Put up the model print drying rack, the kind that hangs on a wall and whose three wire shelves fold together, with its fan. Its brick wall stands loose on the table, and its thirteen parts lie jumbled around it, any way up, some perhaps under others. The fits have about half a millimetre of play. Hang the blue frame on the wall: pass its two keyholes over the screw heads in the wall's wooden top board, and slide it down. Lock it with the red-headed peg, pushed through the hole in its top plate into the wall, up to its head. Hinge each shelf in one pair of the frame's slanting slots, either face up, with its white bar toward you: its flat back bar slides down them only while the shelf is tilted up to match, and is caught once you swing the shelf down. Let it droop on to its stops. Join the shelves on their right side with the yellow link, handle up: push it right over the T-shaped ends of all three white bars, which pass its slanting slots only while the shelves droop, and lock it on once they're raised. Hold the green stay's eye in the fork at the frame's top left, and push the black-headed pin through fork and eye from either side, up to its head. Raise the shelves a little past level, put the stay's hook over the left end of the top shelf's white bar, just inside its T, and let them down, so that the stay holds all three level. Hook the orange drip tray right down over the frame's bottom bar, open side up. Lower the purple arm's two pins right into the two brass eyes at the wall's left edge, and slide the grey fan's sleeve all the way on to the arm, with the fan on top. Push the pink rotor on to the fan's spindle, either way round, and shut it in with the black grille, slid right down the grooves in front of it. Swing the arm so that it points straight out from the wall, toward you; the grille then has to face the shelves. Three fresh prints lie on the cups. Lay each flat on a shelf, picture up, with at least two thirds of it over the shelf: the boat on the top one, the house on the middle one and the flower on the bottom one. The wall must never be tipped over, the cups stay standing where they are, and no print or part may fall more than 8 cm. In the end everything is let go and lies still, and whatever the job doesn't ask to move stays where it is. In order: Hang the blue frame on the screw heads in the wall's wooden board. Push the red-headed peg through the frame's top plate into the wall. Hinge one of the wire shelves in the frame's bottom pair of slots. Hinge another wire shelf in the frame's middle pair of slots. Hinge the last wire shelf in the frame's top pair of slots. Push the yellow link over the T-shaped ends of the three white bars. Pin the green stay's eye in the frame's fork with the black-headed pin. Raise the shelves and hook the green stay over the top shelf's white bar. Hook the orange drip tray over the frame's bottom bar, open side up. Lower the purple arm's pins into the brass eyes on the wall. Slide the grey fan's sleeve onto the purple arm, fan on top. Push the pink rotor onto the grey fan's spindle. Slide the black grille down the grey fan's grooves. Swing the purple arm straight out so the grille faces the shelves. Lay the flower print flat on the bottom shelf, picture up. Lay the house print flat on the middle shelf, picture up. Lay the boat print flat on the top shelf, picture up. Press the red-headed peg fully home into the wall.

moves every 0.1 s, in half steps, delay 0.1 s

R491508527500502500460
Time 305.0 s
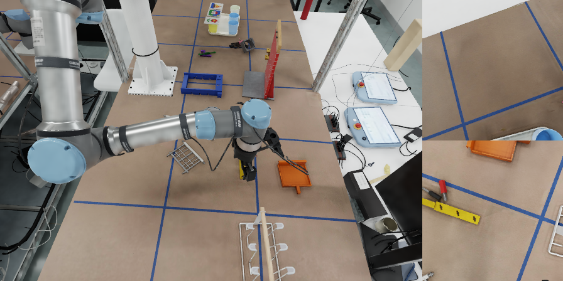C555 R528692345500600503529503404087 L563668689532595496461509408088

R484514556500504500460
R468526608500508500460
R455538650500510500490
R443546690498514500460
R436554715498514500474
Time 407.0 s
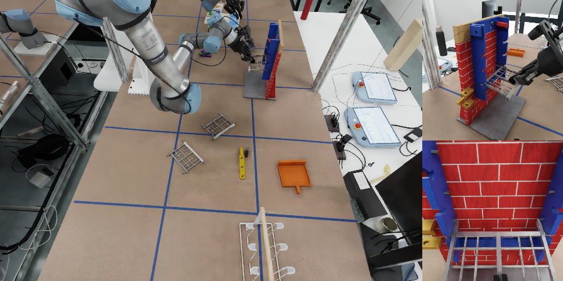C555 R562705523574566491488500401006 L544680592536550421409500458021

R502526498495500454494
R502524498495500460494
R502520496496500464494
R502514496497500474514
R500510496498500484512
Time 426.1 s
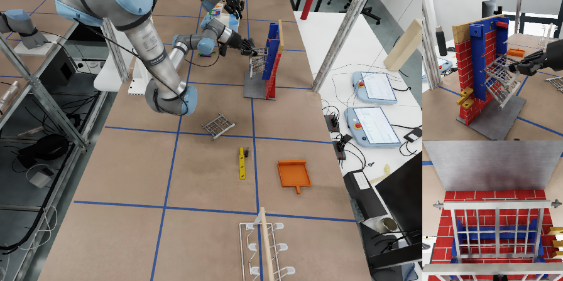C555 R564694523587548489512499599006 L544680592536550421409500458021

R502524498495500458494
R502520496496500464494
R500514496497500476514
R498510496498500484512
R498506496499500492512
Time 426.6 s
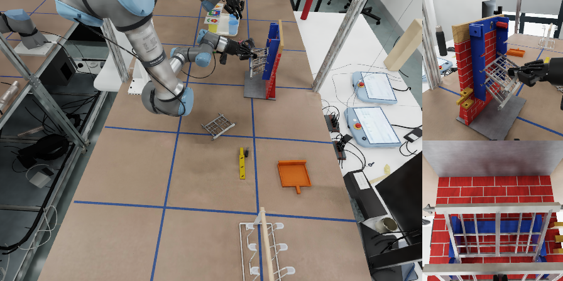C555 R564697523595529489512499599006 L544680592536550421409500458021

R496504498500500496512
R478502501
R460496505
R450490506
R446484506504500500500
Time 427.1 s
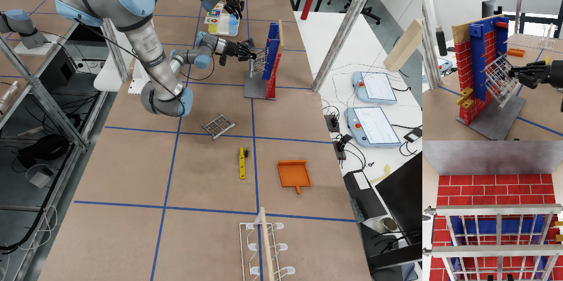C555 R563697523596526488512499599017 L544680592536550421409500458021

R452480503512498503500
R460476501521498504500
R471474497531494507500
R481472492537494508500
R496470482554488514500
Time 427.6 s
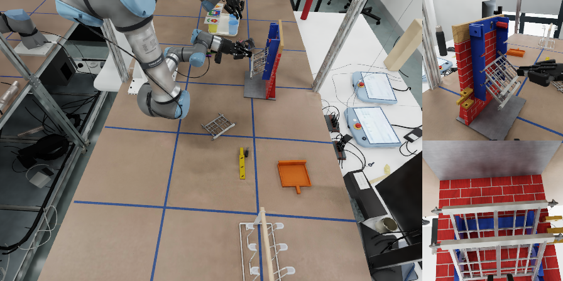C555 R556694523596528491511492599017 L544680592536550421409500458021

R507468473567486519500
R512476444585478537500
R511484418597470553500
R491512388588470568500
R473534366575470578500
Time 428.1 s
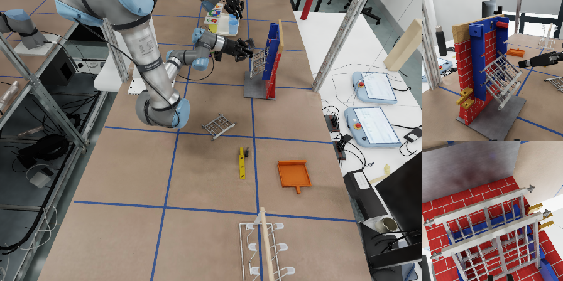C555 R558691517590541512507458591017 L544680592536550421409500458021

R451558353551478579500
R438578344531486579500
R427594339515496575500
R423604334502502574500
R413612323493512575500
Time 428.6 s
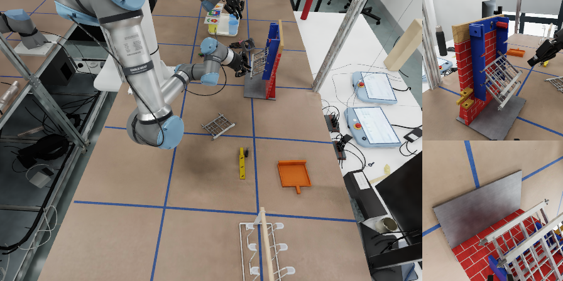C555 R552701495566567534519441578017 L544680592536550421409500458021

R406618313487518576500
R395618305481526577500
R388618299479532577500
R380612298474538575500
R376606299472542574500
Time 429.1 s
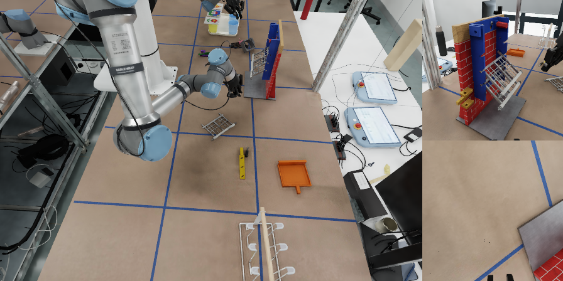C555 R538719467537590523547460579017 L544680592536550421409500458021

R382594314472542568500
R388582330471542560500
R408562366475534547500
R428546396480528537500
R452528431487518524500
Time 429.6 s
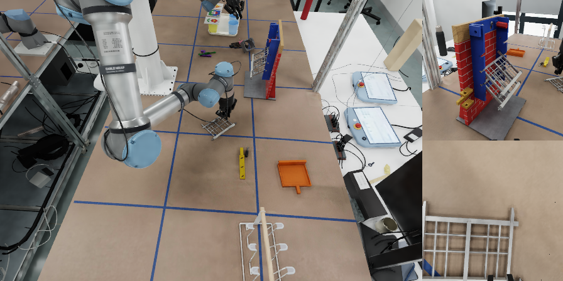C555 R521733441508600505571491570017 L544680592536550421409500458021

R471516459494512515500
R483510476497506508500
R490504487
R495502493
R498500496
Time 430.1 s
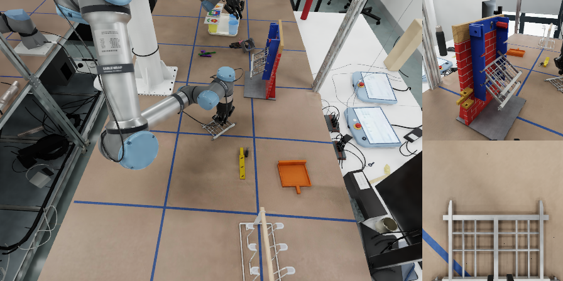C555 R517736434501600501575499566017 L544680592536550421409500458021

hold
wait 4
R495516507
R489532511
R486544516
R486552516
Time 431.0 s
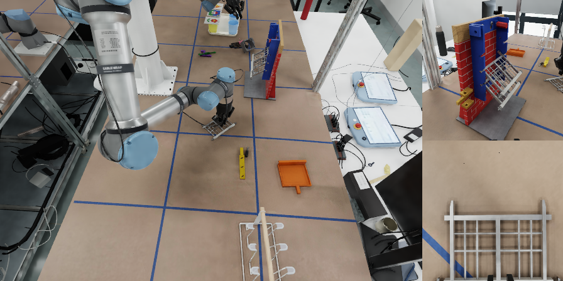C555 R516737434500600500576500565017 L544680592536550421409500458021

R487548514
R493542511
R495536509
R497532506
R499524506500500500482
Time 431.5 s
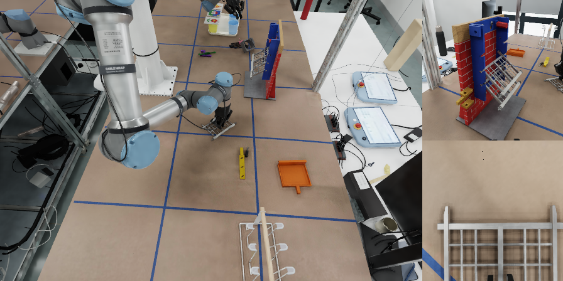C555 R515744436500600500576500565017 L544680592536550421409500458021

R498516504500500500482
R500510504500500500482
R500504504
R500502504500500500494
R498502504500500500494
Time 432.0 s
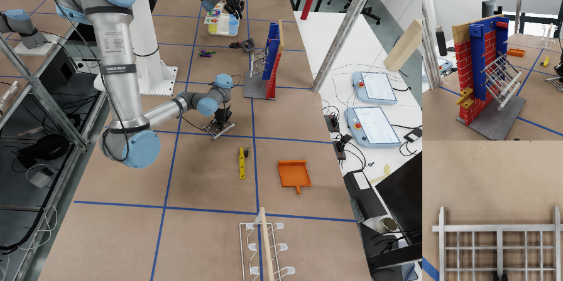C555 R515746436500600500576500565006 L544680592536550421409500458021

R498502504500500500494
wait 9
R498502502
R498484502
R498468502
R498440502
R500416502
R500428502
R500446502
R500468502
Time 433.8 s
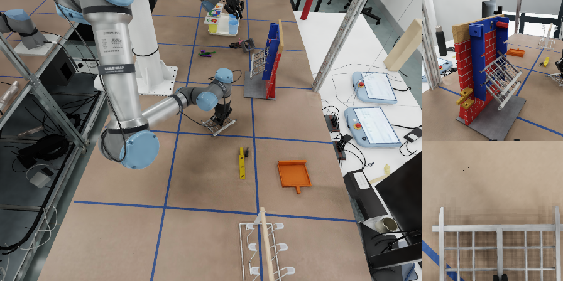C555 R514738436500600500576500565006 L544680592536550421409500458021

R500484502
R500492502
hold
hold
R500506500
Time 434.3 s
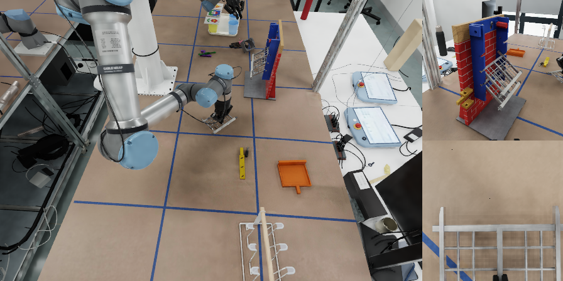C555 R514734436500600500576500565006 L544680592536550421409500458021

R500506500
R500506500
R500506498
R498504500
R498502500
